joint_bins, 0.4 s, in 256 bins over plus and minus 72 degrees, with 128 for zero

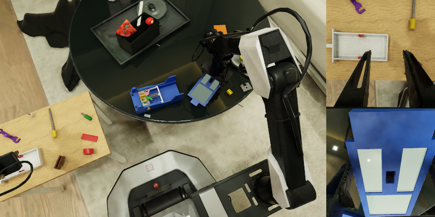R joints -3 145 -98 39 -5 58, 436 -373 26, 5 -8 -100, -88 -47 0, 84. L joints 3 108 -47 -8 -1 1, 389 353 157, 58 2 -81, 4 -100 0, 39. Camera 157 -33 742, 31 -13 -94, -39 -92 0

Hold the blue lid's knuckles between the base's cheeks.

128 115 118 144 128 122 178 110 119 107 145 132 140 254
